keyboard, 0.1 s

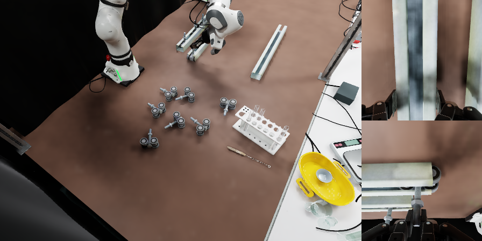R 21 777 1108, -65 66 38, -53 -2 -85, 13. L 214 842 1427, 0 100 1, -85 0 53, 57. Camera 870, -5 81 58, 100 7 0

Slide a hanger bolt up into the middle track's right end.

R> f3 z21 L> x27
